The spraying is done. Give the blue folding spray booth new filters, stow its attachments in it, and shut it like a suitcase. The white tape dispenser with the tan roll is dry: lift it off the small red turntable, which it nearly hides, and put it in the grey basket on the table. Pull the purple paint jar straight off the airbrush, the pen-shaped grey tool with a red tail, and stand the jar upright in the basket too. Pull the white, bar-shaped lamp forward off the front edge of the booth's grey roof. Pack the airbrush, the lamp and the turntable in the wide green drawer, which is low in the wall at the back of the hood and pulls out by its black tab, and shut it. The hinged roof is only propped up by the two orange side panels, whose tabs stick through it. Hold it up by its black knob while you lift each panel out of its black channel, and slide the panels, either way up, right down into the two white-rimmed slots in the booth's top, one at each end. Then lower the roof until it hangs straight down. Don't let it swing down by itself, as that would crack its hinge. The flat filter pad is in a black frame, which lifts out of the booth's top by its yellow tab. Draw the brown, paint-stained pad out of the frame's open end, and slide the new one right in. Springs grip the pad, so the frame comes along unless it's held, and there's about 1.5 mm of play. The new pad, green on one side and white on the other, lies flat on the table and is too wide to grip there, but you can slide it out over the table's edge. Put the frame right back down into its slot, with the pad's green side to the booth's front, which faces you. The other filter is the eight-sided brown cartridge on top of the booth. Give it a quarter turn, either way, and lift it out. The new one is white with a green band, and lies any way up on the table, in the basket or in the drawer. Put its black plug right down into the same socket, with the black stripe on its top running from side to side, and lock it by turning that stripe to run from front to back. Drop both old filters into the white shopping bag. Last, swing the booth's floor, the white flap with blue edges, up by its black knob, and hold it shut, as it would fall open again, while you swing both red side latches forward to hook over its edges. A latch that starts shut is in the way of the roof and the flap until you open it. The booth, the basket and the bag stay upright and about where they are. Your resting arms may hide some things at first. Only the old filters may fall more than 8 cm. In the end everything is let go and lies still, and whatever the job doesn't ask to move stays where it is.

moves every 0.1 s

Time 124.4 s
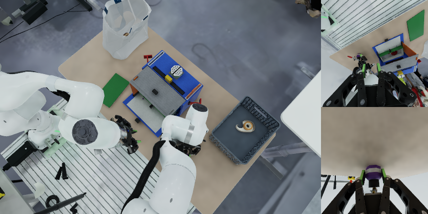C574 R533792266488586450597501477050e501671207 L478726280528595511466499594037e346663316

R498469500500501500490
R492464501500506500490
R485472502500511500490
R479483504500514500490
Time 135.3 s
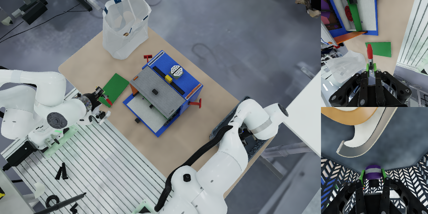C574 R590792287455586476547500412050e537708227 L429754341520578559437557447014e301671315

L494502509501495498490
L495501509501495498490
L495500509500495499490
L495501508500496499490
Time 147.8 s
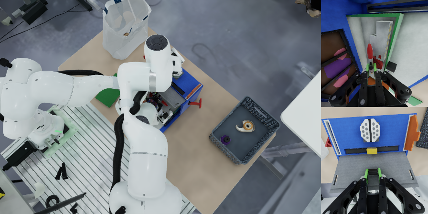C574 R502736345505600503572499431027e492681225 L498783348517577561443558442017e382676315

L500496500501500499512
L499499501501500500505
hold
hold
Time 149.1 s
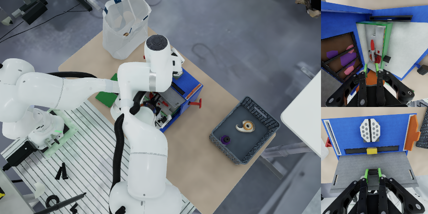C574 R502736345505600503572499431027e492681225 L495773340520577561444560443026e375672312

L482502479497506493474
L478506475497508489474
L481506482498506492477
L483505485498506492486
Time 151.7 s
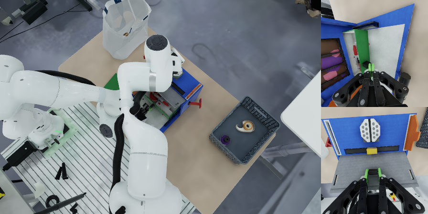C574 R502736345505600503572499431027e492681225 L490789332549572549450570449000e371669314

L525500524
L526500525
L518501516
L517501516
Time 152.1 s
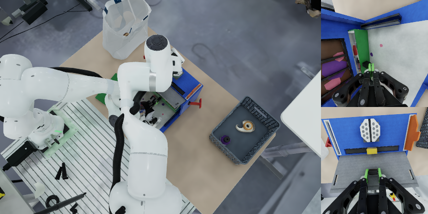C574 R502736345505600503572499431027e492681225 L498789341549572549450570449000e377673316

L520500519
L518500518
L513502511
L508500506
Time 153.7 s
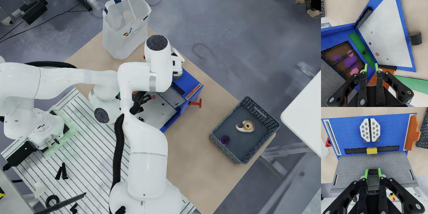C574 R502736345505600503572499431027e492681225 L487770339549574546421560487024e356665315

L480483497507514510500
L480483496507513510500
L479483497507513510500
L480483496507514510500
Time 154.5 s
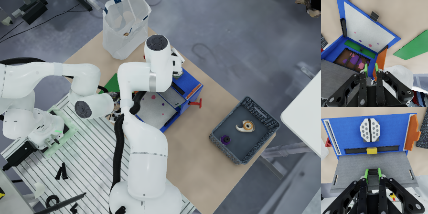C574 R502736345505600503572499431027e492681225 L473757338546577544412535531024e335662314

L487485509506514510500
L488485511506514510500
L489485514507514511500
L490485516507514510500
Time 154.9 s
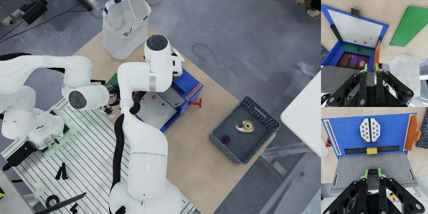C574 R502736345505600503572499431027e492681225 L468749344543580542418515555024e327663316

L492485517507513510500
L492486517506513510500
L499498515504509507500
L504509512502505503500
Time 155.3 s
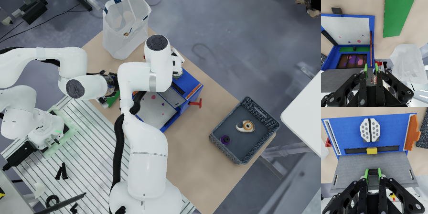C574 R502736345505600503572499431027e492681225 L466745351541581542427501568024e325663319

L506514508501503502500
L506510506
L505506506
L505508504
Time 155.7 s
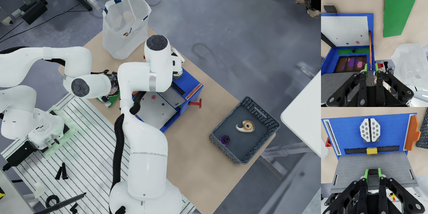C574 R502736345505600503572499431027e492681225 L468750354541581542428500570024e329663319

L505508503
L504505503
L503505503
L503506504
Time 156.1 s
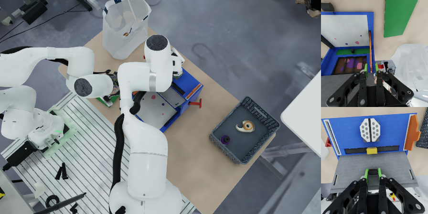C574 R502736345505600503572499431027e492681225 L469752355541581542428500570024e332663319

L503506503
L502503501500500500477
L501500500500500500477
L500499500500500500480
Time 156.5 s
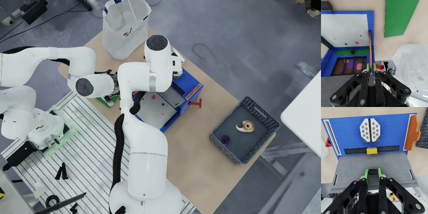C574 R502736345505600503572499431027e492681225 L470753356541581542428500570008e333663319

L500500500500500500488
L500500500500500500495
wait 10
L500492500
L500484500
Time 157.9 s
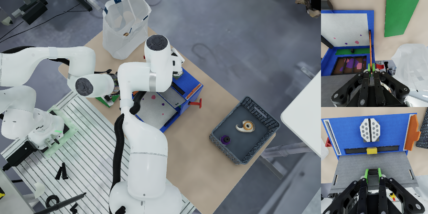C574 R502736345505600503572499431027e492681225 L470752356541581542428500570005e332663319

L499478499
L499479499
L488483505
L476485512
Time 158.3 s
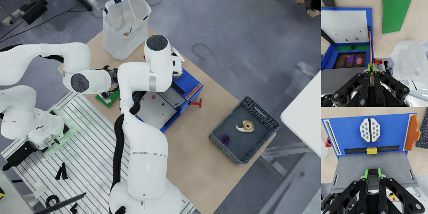C574 R502736345505600503572499431027e492681225 L469744356541581542428500570005e328663319

L475489512
L481487509
L487484507
R495507496502500499490 L491473506
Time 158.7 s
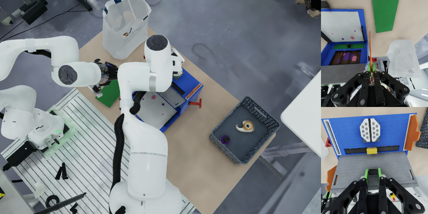C574 R502736345505600504572499431027e491680224 L460736362541581542428500570005e317665320

R491514491503500498490 L495466503
R488519488503500497490 L500467501
R489526489503500497490 L501483500
R490531491504500497490 L500497499
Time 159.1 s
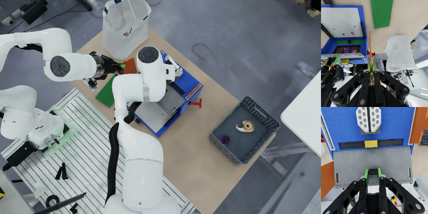C574 R497743340508599507572499431027e489674216 L459726363541581542428500569005e314666321

R494537494507500494490 L500503498
R499538499510500491490
R505536505512500489490
R509535509512500489490
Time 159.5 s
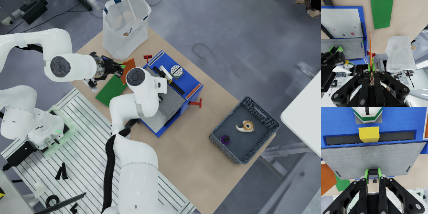C574 R496758339521596520572499431027e487671210 L459726362541581542428500570005e314666321

R514531514512500489490 L500487501
R516527517512500489490 L500473502
R518520519511500490490 L499465503
R518515519510500491490 L499468502
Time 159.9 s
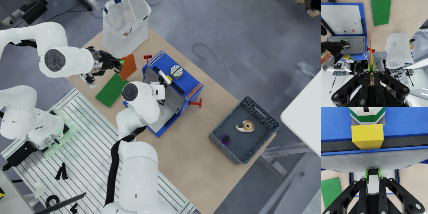C574 R502769345534588534572499431027e487672212 L460715363541581542428500570005e313666322

R516509517509500492490 L502472503
R514506515508500493490 L504471504
R508502509504500496522 L508475505e511496495
R503500504501500499522 L511479506501500500496e513496495
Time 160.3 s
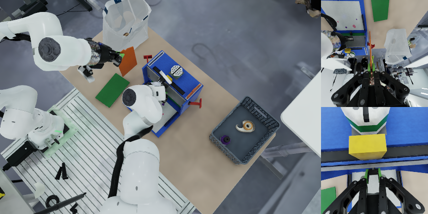C574 R507771349541581541572498430030e487674215 L462704365541581542428500570005e316666322

R500499501500500500522 L514485509
R497502500500499501514 L516487510
R496504500500499501506 L521491512501500499496
R497503500 L526494513
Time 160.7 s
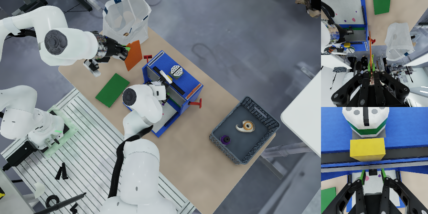C574 R507770350541581541572498431048e487673214 L470699369542580543428500569005e324664321

R493490494 L527497513502500499496
R488477487 L525497513
R489476486 L517497509501500499496
R495479484498500502500 L518498510
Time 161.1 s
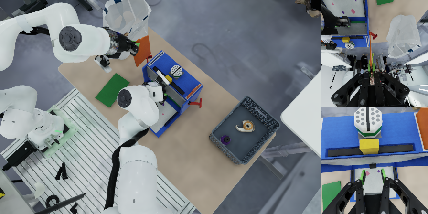C574 R503762345541582541572499431048e486670208 L479698374543578545428500569005e334663320

R500480484497500503500 L521498511501501498496
R501480485497500503500 L520499509
R503479483497500503500 L514500506
R508482482496499505500 L511499506501500500496
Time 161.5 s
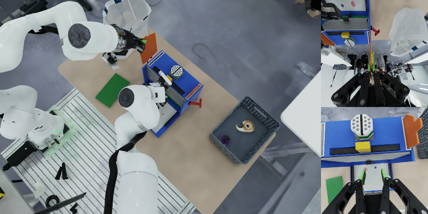C574 R505753339537585537572499431048e487667201 L486698377544577546428500570005e340663320

R513475479495499505500 L514500508
R506483485496500503500 L510502505
R506485491496500503500 L507502504500500499496
R512482493495500505500 L506502505
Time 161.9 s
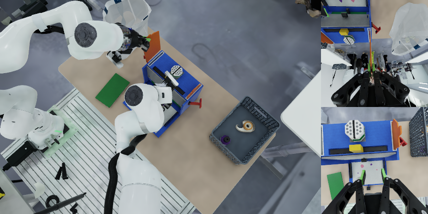C574 R509745333532589532572499431048e488666196 L490699379545576546428500569005e345663320

R517475491495500506500 L507504505
R518476497495499505500 L506506503
R517481504494499505500 L503506502
R520481507495500505500 L502507502
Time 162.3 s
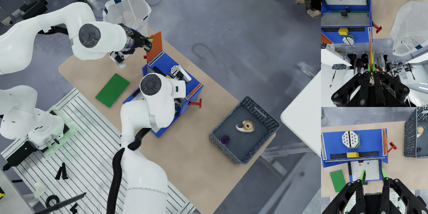C574 R517735332525594525572499431048e490666197 L492701380545576546428500570005e347663320

R513486505496500504500 L502506502
R508491504497500503500 L501505501
R508493506497500502500 L500505501
R511492507498500502500 L500505502
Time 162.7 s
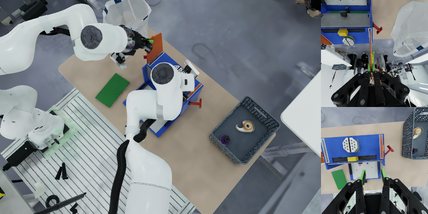C574 R522730333521595521572499431048e491667202 L492704380545577546428500570005e347663320

R507494505 L500504502
R505495503499499501500 L500503502
R505496503498499501500 L500503501
R506496504498500502500 L500503501
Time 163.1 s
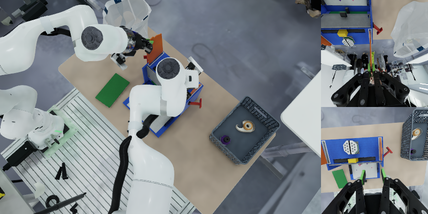C574 R524728334519596519572499431048e492669204 L492705380545577546428500570005e347663320

R505496504 L500503502
R504496503499500501500 L500502502
R502498502 L500501502
R501500502
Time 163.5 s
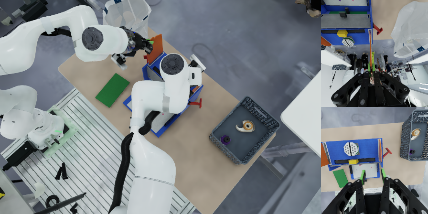C574 R526727335518597518572499431048e492670207 L492706380545577546428500570005e347663320

hold
hold
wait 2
L501501500501500499496
L501502500
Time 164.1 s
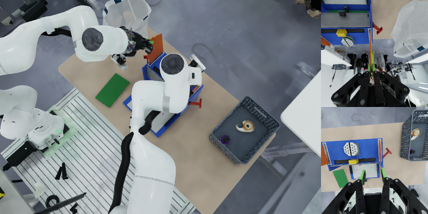C574 R526727335518597518572499431048e492670207 L493706381545576547428500570005e347663320

L500503500
L500502500
L500503499
L500506499
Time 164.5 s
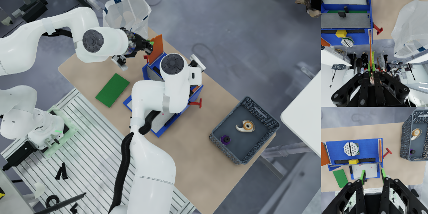C574 R526727335518597518572499431048e492670207 L493708381545576547428500570005e347663320

L498504498
L497501497
L499500499498500502496
L502502502497500503496
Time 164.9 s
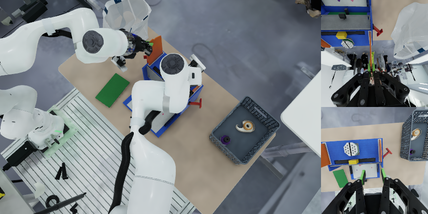C574 R526727335518597518572499431048e492670207 L492709380545577546428500569005e347663320

L505502504497500504496
L505503504497500503496
L504502504497500502496
L504503504498501502496
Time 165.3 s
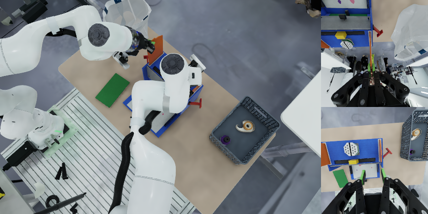C574 R526727335518597518572499431048e492670207 L494710382542580543428500569005e351664320

L503502502
L502500500
hold
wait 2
L500514500
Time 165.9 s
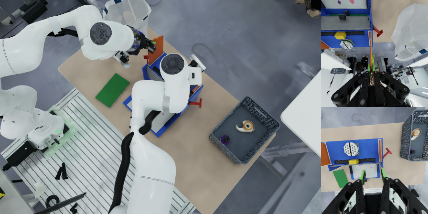C574 R526727335518597518572499431048e492670207 L494711383541581542428500570005e353664320

L500529500
L501538500
L500535500
L499532500
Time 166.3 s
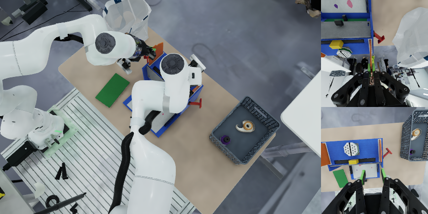C574 R526727335518597518572499431048e492670207 L494725382541581542428500570005e354664320

L500534500499500500496
L501536501
L501535501
L500526500
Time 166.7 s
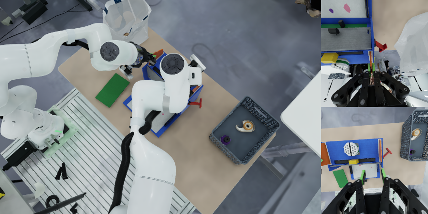C574 R526727335518597518572499431048e492670207 L494740383540582541428500570005e358665320

L500518500
L500507500501500500519
L500503500501500500519
L500500500500499500517
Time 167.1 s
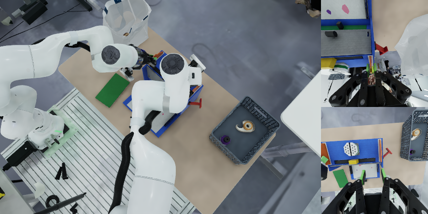C574 R526727335518597518572499431048e492670207 L494743383541581542428500570018e359665320

L500500500500500500509
hold
hold
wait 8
L496486496
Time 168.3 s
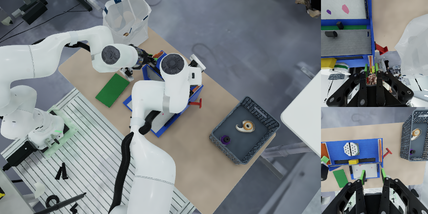C574 R526727335518597518572499431048e492670207 L494743382541581542429500570023e358665320

L491473492
R492506510 L486469491
R484512521 L486477493
R482514524 L491487496
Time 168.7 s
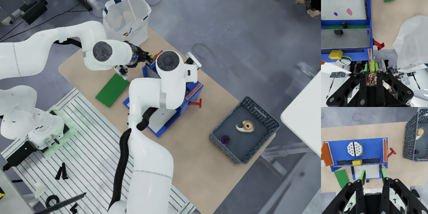C574 R521731341518597518573499431048e492672211 L490732379541581542429500570023e350664321

R484512523 L487490497
R484510522 L481491499
R480514525 L477492499
R486511517 L484495499
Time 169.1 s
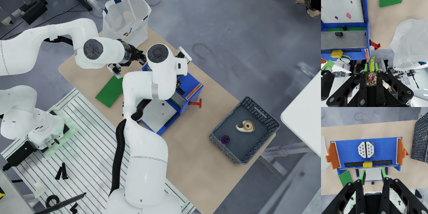C574 R514737350518597518573499431048e490677220 L483728379541581541429500570023e342663321

R494509511 L481495499
R497509508 L477494499
R496514510 L473492500
R496511509 L479494500
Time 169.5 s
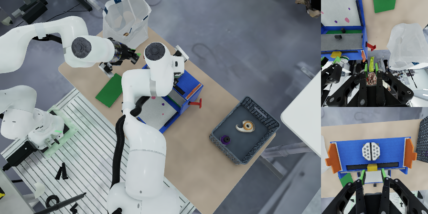C574 R512741354518597518572499431048e490680224 L475725379541581542429500570023e333663322

R499508504 L486497500
R501507502 L488497500
R502510502 L488497500
R502509502 L490498500
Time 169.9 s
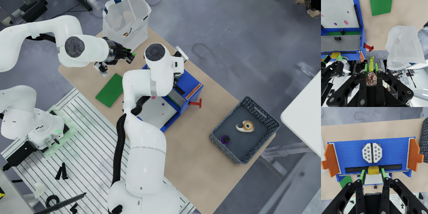C574 R512745356518597518572499431048e490681225 L470724379541581542429500570023e328663322

R501506501 L492498500
R501505501 L492498500
R501506502 L492498500
R501507502 L492498500
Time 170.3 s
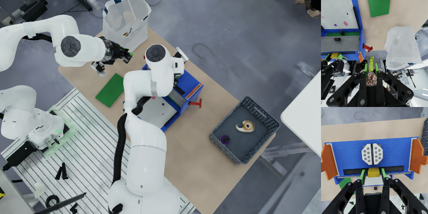C574 R513748356518597518572499431048e490681226 L467723378541581542429500570023e325664322

R501504501 L495499500
R500501500500500500460 L497500501
R500499499500500500460
R500499499500500500460
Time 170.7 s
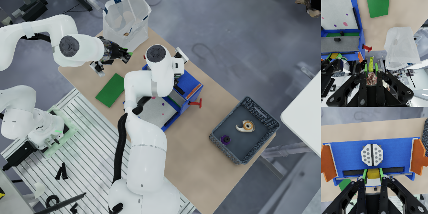C574 R513748356518597518572499431036e490682226 L466723378541581542429500570023e324664322

R499500499500500500464
R499500500500500500465
R499500500500500500465
R499500500500500500465
hold
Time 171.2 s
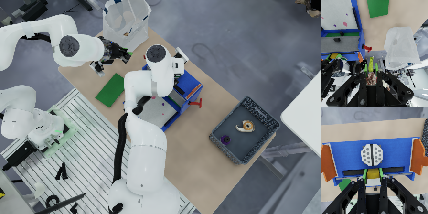C574 R513748356518597518572499431035e490682226 L466723379541581542429500570023e324664322

hold
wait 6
R499490500 L499498498494497501506
R499481500 L499497496488493502506
R500471500 L500495495484492503500
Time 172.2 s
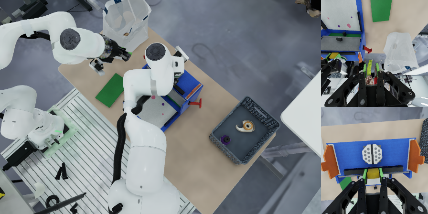C574 R513744356518597518572499431035e490682226 L465722378537586535424506564030e325664322

R500468500 L500497494483492503500
R501467500 L499497494482492503500
R502466500 L499495494483492503500
R502464500 L501495494483492503500
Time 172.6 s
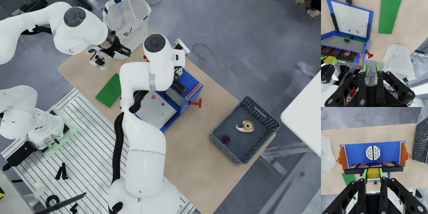C574 R512730356518597518573499431035e490683227 L464721376529594516415518550030e331663324

R503465501 L501496494483492502500
R504466501 L500496495482492502500
R504466501 L499495494482492503500
R501471497500501501490 L500494494483492503500
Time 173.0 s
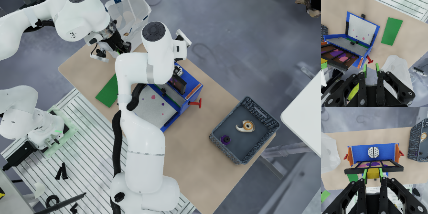C574 R511716356517597518573500431035e490686231 L463719374525597495409525533030e337663325

R498475493501502501490 L501495494483492503500
R492486485503503502490 L500495494482492502500
R486493479504504503490 L500495495483492502500
R481499473504504504490 L500494495483491502500
